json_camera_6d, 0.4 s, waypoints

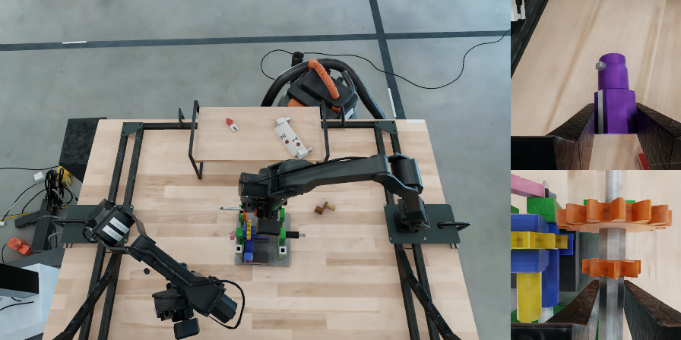R 20 113 949, -26 39 88, 4 -91 41, 16. L -235 380 924, -57 49 66, -28 -87 41, 27. Camera 1042, -2 -43 -90
{"right": {"position": [0.020, 0.113, 0.949], "rotation": [-0.963, -0.148, -0.223, 0.044, -0.909, 0.414], "gripper": 0.016}, "left": {"position": [-0.235, 0.380, 0.924], "rotation": [-0.775, -0.054, -0.630, -0.276, -0.868, 0.413], "gripper": 0.027}}

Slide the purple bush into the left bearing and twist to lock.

{"right": {"position": [0.020, 0.116, 0.955], "rotation": [-0.964, -0.146, -0.223, 0.042, -0.909, 0.415], "gripper": 0.000}, "left": {"position": [-0.235, 0.380, 0.924], "rotation": [-0.775, -0.053, -0.630, -0.276, -0.868, 0.413], "gripper": 0.015}}
